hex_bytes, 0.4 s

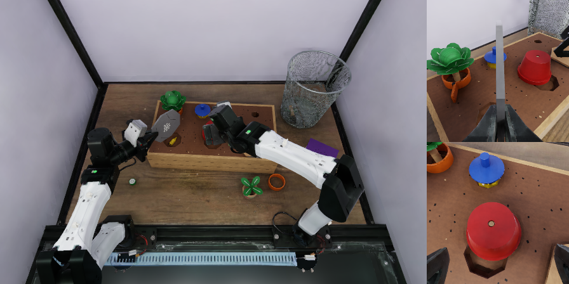R 22 727 509, -23 69 69, 95 2 30, 86. L -200 702 466, 66 26 71, 73 -1 -68, 5. Camera 938, 0 85 53, 100 0 0

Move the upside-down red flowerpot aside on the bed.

7CC7AC8988087E27F912E800800800800800800FFF
